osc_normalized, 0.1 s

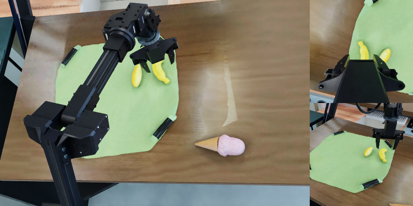R 391 -83 63, 0 0 -100, -41 91 0, 48. Camera -9 -261 730, 40 23 -89, 11 -97 -21

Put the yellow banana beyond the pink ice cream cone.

[0.013, 0.009, 0.001, -0.002, 0.001, -0.029, -0.70]
